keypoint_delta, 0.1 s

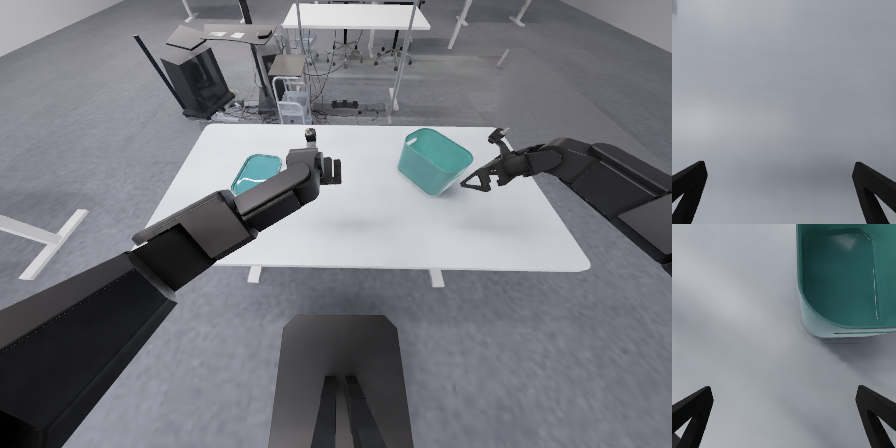R 427 428 415, -37 84 40, 81 8 58, 99. L -53 429 414, 8 84 54, 100 -9 0, 99. Base. Camera 629, 0 87 50, 100 0 0

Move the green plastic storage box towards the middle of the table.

R500500500500500500500500500 L500500500500500500500500500 B510499500
